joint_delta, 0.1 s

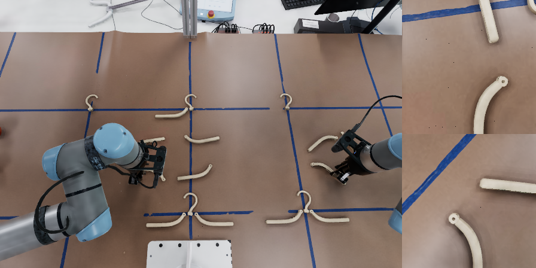R joints 39 -104 108 -55 115 18, 328 -527 31, 0 0 -100, 67 -74 0, 31. L joints -25 -118 -101 -95 -107 26, 358 157 29, 0 0 -100, -99 15 0, 31. Camera 190 -22 798, 36 -3 -93, -3 -100 2

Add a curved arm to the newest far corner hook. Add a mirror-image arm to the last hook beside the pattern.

R492507483512495507499 L505502513485503499499
